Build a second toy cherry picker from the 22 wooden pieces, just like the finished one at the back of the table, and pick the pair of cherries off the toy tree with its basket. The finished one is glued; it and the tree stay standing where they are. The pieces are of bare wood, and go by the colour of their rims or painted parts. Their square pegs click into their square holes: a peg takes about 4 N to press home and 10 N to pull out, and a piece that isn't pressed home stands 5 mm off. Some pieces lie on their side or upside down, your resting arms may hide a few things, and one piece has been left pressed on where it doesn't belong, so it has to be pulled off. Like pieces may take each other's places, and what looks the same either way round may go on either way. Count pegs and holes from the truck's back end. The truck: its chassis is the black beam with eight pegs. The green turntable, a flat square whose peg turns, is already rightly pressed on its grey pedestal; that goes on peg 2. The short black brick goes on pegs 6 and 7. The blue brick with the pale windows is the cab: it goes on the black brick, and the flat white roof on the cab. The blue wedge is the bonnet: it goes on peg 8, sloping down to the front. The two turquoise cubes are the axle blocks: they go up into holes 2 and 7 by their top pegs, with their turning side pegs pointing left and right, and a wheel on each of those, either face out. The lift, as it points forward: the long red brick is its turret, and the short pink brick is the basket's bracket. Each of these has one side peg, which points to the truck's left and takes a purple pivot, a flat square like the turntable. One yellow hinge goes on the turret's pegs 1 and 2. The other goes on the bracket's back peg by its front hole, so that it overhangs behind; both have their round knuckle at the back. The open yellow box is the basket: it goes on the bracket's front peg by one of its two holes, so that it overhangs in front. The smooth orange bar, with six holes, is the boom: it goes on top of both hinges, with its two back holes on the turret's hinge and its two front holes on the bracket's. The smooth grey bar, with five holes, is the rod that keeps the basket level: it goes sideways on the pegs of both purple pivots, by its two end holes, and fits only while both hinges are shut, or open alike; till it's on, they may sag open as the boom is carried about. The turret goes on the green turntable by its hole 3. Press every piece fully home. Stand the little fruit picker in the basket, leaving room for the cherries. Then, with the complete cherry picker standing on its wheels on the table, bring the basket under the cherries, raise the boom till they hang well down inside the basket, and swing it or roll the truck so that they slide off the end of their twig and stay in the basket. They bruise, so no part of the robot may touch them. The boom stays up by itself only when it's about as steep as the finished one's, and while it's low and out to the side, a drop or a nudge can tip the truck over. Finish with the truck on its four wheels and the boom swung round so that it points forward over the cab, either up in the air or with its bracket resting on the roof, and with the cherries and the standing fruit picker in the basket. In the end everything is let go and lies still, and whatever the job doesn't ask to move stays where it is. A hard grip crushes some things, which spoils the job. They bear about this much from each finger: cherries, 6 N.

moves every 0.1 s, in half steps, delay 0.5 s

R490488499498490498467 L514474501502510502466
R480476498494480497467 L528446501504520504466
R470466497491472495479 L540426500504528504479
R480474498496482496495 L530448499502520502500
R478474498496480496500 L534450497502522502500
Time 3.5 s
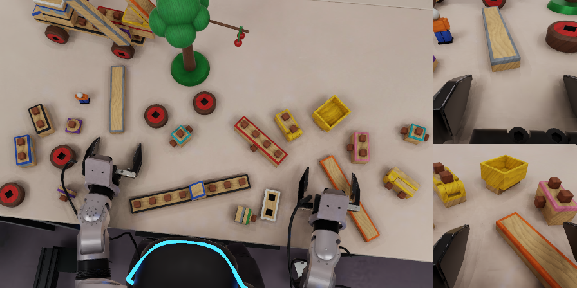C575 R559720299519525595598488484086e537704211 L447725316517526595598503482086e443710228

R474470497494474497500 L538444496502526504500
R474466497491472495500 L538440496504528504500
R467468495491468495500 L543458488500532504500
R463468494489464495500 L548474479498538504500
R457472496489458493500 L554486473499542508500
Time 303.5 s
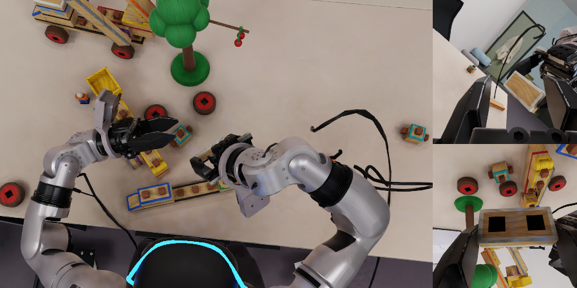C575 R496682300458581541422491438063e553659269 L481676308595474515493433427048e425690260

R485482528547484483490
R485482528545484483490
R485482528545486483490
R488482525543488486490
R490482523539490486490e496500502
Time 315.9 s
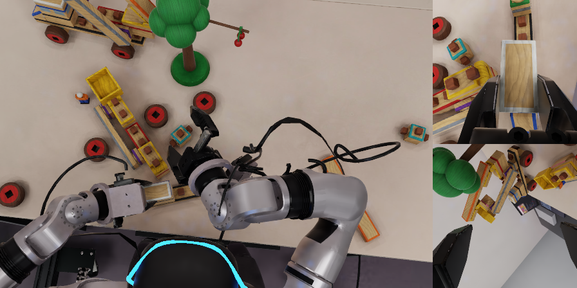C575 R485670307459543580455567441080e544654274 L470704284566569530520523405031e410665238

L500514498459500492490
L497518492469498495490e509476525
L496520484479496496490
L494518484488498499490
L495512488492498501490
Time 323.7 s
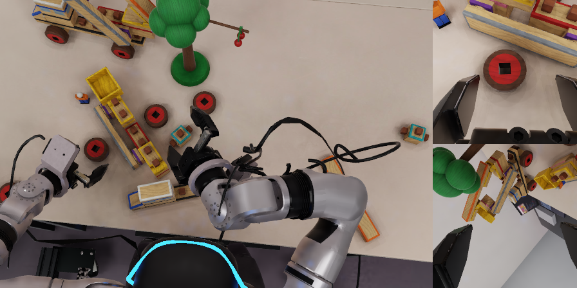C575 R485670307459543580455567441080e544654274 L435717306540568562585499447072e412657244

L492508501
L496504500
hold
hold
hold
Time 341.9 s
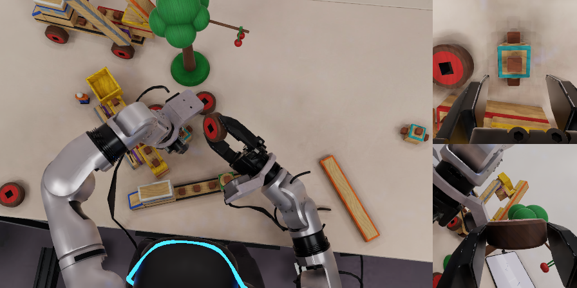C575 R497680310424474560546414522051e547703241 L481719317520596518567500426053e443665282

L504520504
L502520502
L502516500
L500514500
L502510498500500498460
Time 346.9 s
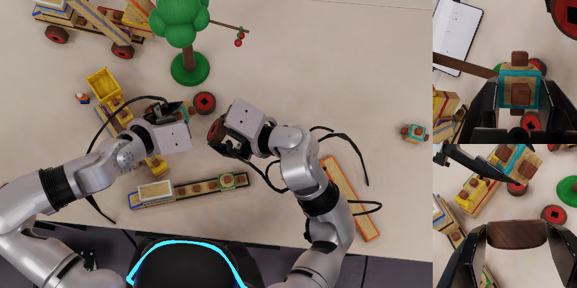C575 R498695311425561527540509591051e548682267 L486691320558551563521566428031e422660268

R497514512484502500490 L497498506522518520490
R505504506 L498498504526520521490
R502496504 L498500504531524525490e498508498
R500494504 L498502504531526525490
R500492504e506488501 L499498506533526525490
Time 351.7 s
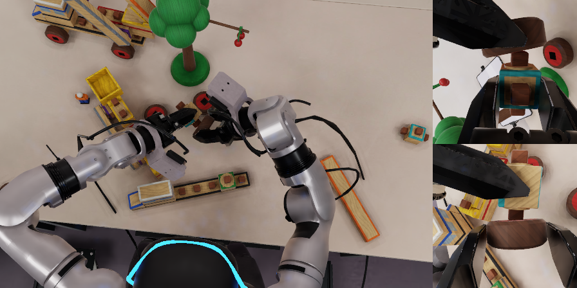C575 R491701315428568511548538579051e538675275 L488699320568549554447584490031e423662270

R496508496
R496506498503504512490 L504498500
R494506501510510519490 L504498500
R492502503515512525490 L504496500
R495496507519514524490e515546470 L504494500
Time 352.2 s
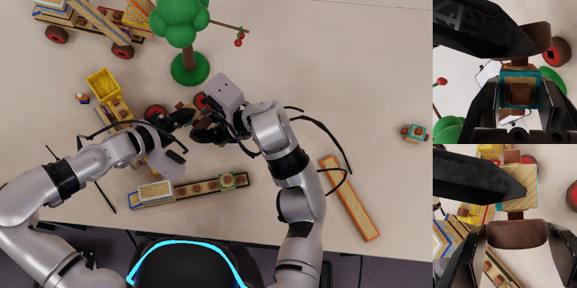C575 R490702315430570515555539574051e536678275 L488699321567550555446584490031e423662270

R496490504512508517490e516522482 L504492500
R498488502505504510490 L504494500
R498494500
hold
hold
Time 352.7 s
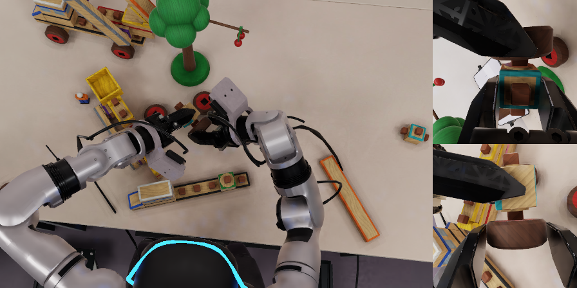C575 R489703316423559524555541573051e537683272 L488700321567550555446584489031e423662270

hold
hold
R498498500 L500504498
R496496500502498502490 L503504494498502500490
R494494503 L507506491
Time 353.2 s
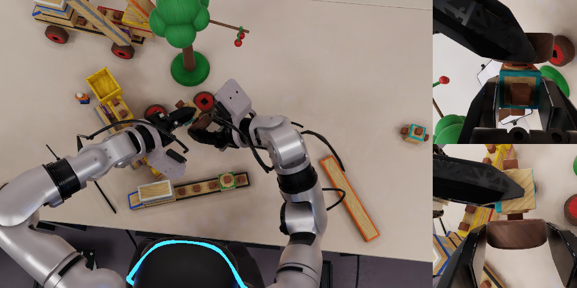C575 R489701317422556528555541573051e539685270 L488699321568549555447584490031e424662270

R492494503504496502490 L509508487496506500490
R492492503504496504490 L511508485496506500490
R490490503506494503490 L512510483494508501490
R488488503506496503490 L516510480494510501490
R488488503506496503490 L516512478494510501490
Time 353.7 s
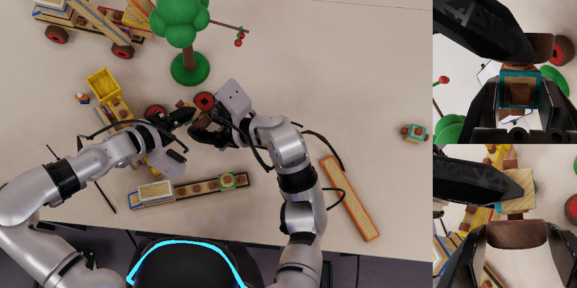C575 R489701317422555528555541573051e539685270 L488699321567549556447584490031e424662270

R486486505506496503490e506488503 L516512478494510501490
R486484505508494503490e507486505 L518512476494510499490
R484482506509494505490 L519514474494510499490
R485482508509496505490 L519516472492512499490
R484482506509496505490 L521516470492512499490
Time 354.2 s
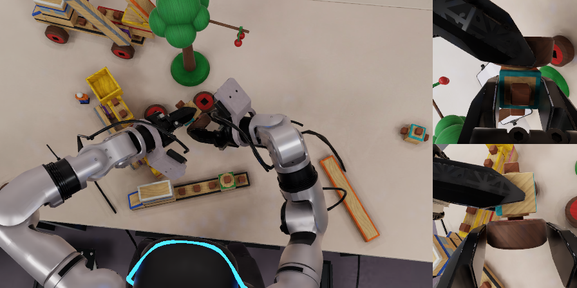C575 R489701317421555527554541574051e539685271 L488699321568549555447584490031e424662270

R484482504509496505490 L521516470492514499490
R486482505509496505490 L521514470492514499490
R486482505509496505490 L521514470492514499490
R486482505509496505490 L521514470492512499490
R486482503509496505490 L521514470492512499490
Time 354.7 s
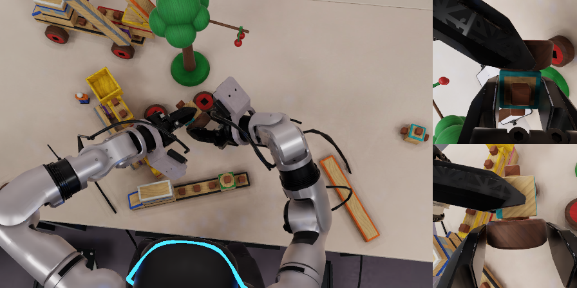C575 R488701317421555526553541574051e540684271 L488699321567549556447584490031e424662270

R486482503509496505490 L521514470492514499490
R486482503509496505490 L521514470492514499490
R494492501502498502490 L509508487498506500490
R502502498498502500490 L497502506504498500490
L498504504
L500504502
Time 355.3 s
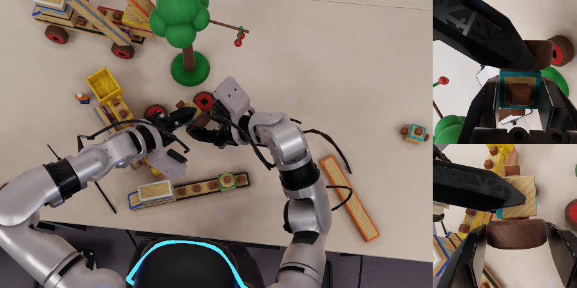C575 R488701318421555526553541575051e540683271 L488699321567549556447584490031e424662270

R498500496 L500504500500500500518
R496500496 L500506498498500500518
R498500496 L500506498498500500516
L494508501
R504500502 L494508501
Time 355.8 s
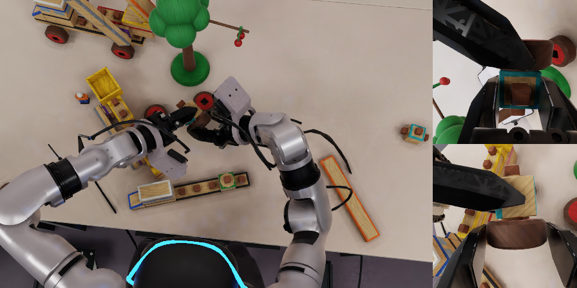C575 R489701318421555527554541574051e540684271 L489699321568548556447584491031e424662270

L494508501
L496506498
R529504513510508501490 L488500501
R557508526518516500490 L480494504
R551504525518516500490 L484494502
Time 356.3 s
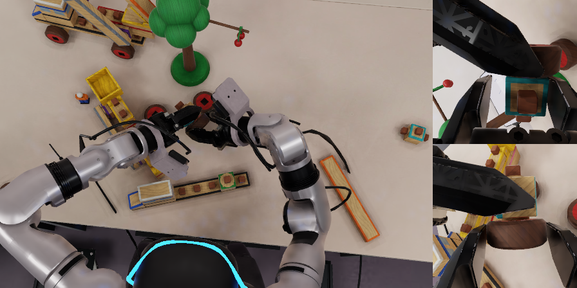C575 R488701317420555526553541574051e541684270 L490699321569547555448585492048e424662270

R551498523522514500490 L473482507
R563500524526518497490 L461470510
R557500522522516498490 L465472510
R556496518524514498490 L471472507
R568496517528516495490 L469472509
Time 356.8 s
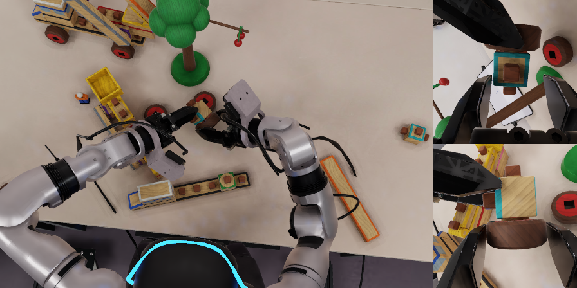C575 R495703319422552534557538573051e544686267 L487699320568549555446584491048e423662269

R560498514521514494490 L471474509
R557488510525514491490 L493492507491492491525
R567488505527514489490 L507504507480482484525
R557492502523512492490 L507506507482484486514
R556486500525510489490 L507508507480482484500
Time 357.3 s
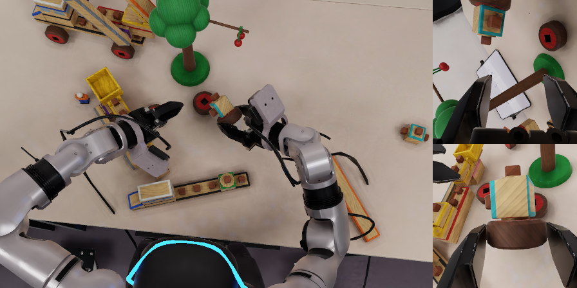C575 R508705323428547551567527570051e550689260 L479695322567550555446584491048e421659266

R564484494529512487490 L509512507476478482500
R554488495523510488490 L509514509470474479500
R524486502515504492490 L509512509470472479500
R507490505506500497490 L509506509470472479500
R506498501 L509502509470472479500
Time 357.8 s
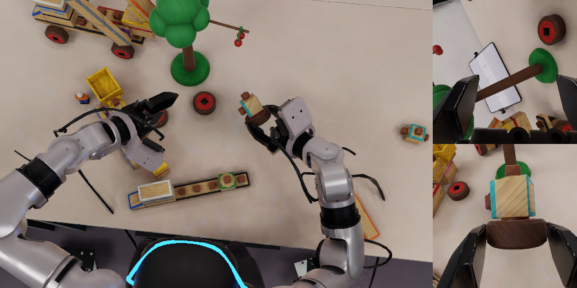C575 R519704323435541564574513566051e555691252 L478695324566550556453586479072e421659266

R506498501 L511500509470472477500
R506498503 L511498509470472477500
R506500501 L511498509470472477500
R504500502 L509498507470472479500
L511496509470472479500
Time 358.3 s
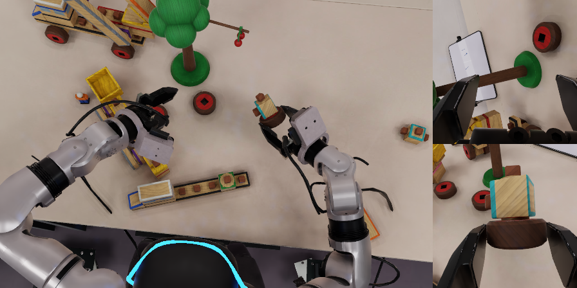C575 R525702322439538570576504565051e557692248 L479698326561554558472583452072e422661268

L511494509470472479500
L511492509472474479500e511512513
L509492509472472479500e511512511
L509490513472472477500
L509488513472472479500
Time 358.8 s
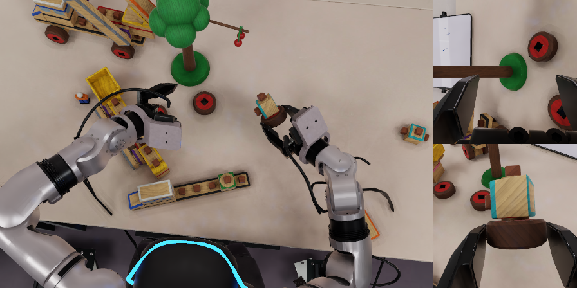C575 R526702323440538570577503564051e557692248 L481699327557558558497572431072e424662270

L509490511472472479500
L509490511472472479500
L509498511472472479500
L509502513472472479500
L509522511472472479500
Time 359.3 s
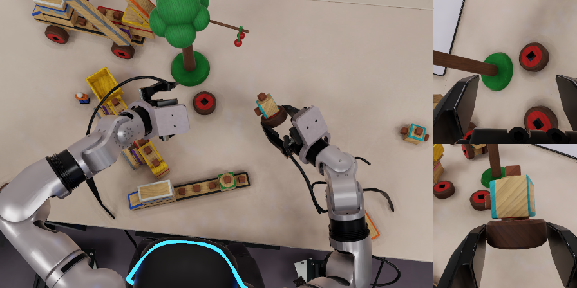C575 R526702323440538570577503564051e557692248 L484699328555563554521553418072e427664273

L507540511472470479500
L507558511472472479500
L509558513476474480500
L507540511484480485500
L509528513491486489500
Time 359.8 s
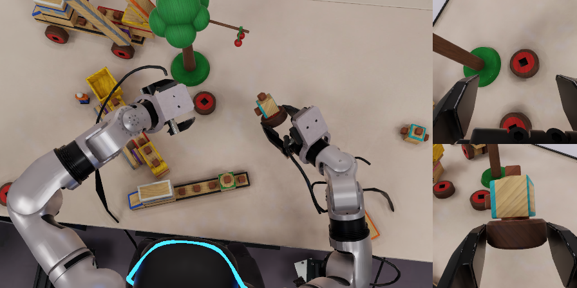C575 R526702323440538570577503564051e557692248 L486701330554567551544529415072e431666276

L512522515493490491500
L514524515495492492500
L509520513495494494500
L509516511498496496500
L507512509498496496500
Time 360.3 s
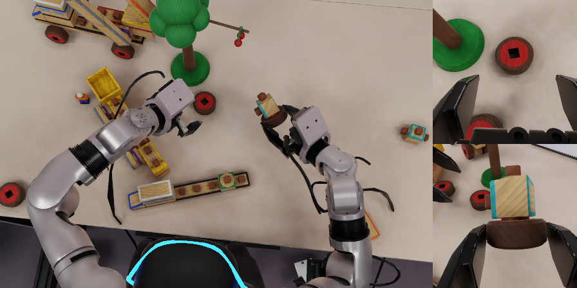C575 R526702323440538570577503564051e557692248 L487714331553570548560509421072e434673278

L507514507
L507512507498498498500
L507512507498498498500
L505510506
L504502504
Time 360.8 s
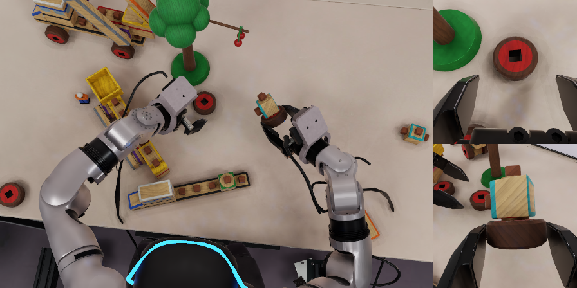C575 R526702323440538570577503564051e557692248 L489719334553570547565502424072e438676279

hold
hold
hold
hold
hold
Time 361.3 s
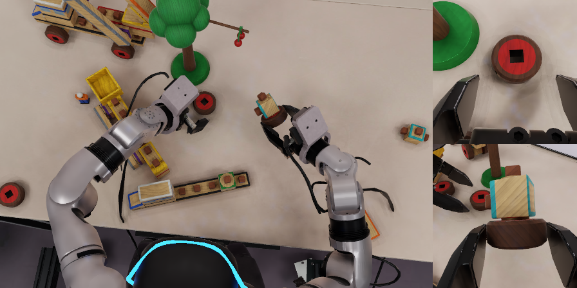C575 R526702323440538570577503564051e557692248 L490722335553571547566500425072e440678279

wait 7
L507504505502500498500
L513510511502500496500
L514514515
L508518515
L503516514
L501512510
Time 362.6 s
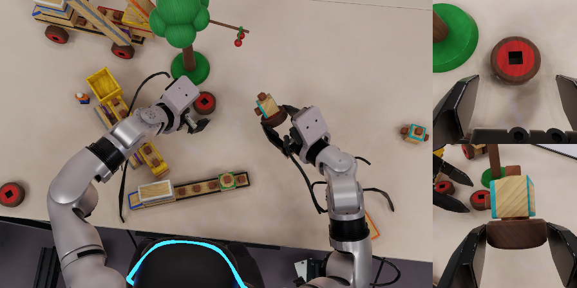C575 R526702323440538570577503564051e557692248 L491722335554570547566500425072e441678279

L501510510
L505510510
L503510508
L499508506
L498506504
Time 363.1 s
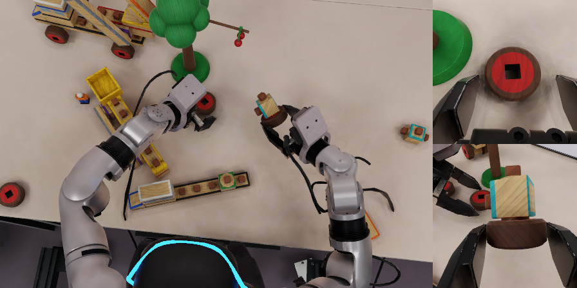C575 R526702323440538570577503564051e557692248 L494724337555569547566499425072e445679280

L500506502500498500460
L498504502500498500460
L498502500500500500460
L496504500500500500460
L496504500500500500460
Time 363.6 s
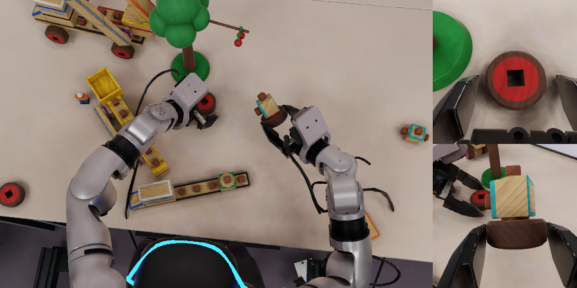C575 R526702323440538570577503564051e557692248 L495726338555569548566499425072e448680281

L496504500500498502460
L496506498
L498504498
hold
hold
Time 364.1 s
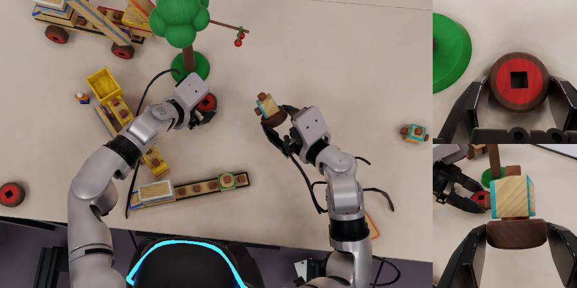C575 R526702323440538570577503564051e557692248 L495726339555568548566500425051e448680281

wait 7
L511476489495500492490
L522450480490502483490
L532434477490502477490
L552432473489504467490
L561438464486504459490
L558444462485502451490
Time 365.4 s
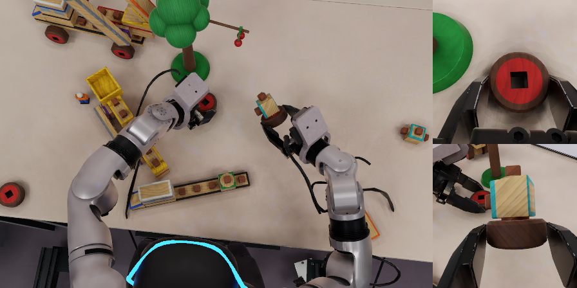C575 R526702323440538570577503564051e557692248 L495726339554569548566500425051e447680281

L551450465485502449490
L543446470489500449490
L538442474491500447490
L524426476495500446490
L510410479496500444490
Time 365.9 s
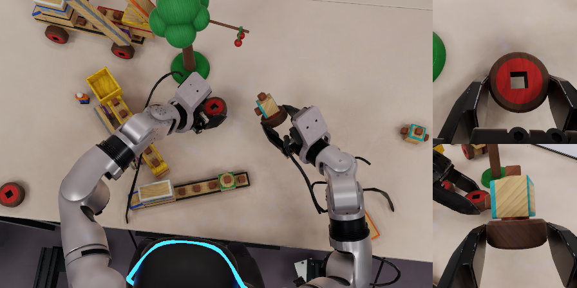C575 R526702323440538570577503564051e557692248 L502717331568562539563477426051e443680280

L496396482501498448490
L488390483503498449490
L489404487506498459490
R493502507514496499490 L484414483508496457490e479522472
R487504513528492497490 L482420480510494455490e480534464
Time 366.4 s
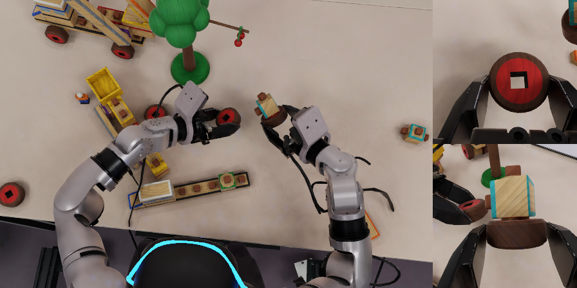C575 R526702323440538570577503564051e557692248 L507709324585540535552451430051e439685276

R479508514536490494490 L485434489511494465490
R477510508538488494490 L494448499512498481490
R472508499538486494490 L496468504509498491490
R471506491538484494490 L498480502505498493490
R468506481536482494490 L498482504505498493490
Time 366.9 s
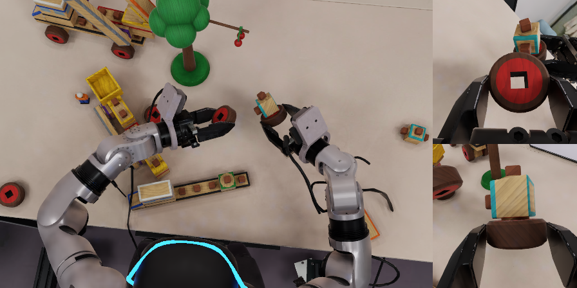C575 R525702324439533572576498565051e556693247 L503695319592515537538437432051e433687270

R468506477532484497490 L498484504504498496490
R472506479524486498490 L498488502
R476504480518488498490 L500492502
R480504482514490499490 L500496502
R480506482512492501490
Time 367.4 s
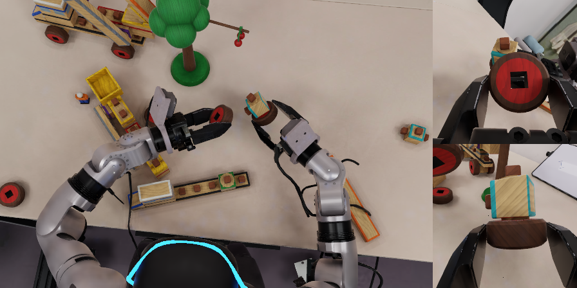C575 R520703324433515573569477568051e553698245 L503690319592507538534437430051e431689268

R480506484510492501490
R482508484510492499490
R482508482510492499490 Le506510497
R486508485506494499490 Le506510497
R489506489
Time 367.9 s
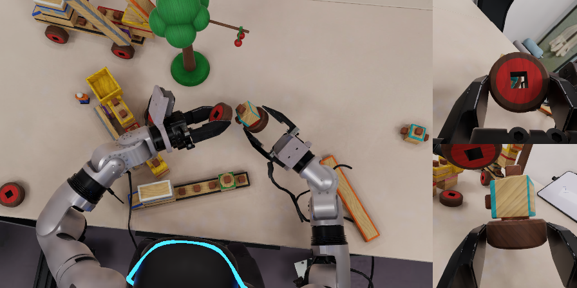C575 R516703321428505569564466569051e550700243 L502689319592505539533438429051e431690268

R493506495 L496504500
R493506495
R493506495
R493506495
R496504496
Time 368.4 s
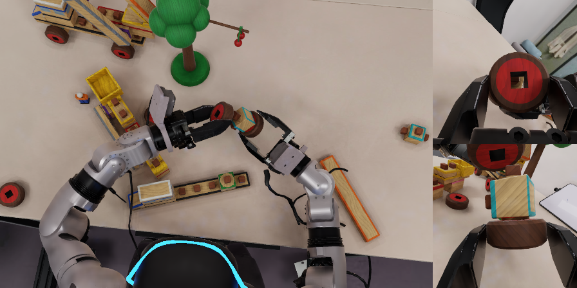C575 R514703319426501567561461569051e549701242 L503688319592504539533438429051e432690268

R496502496
hold
hold
hold
hold
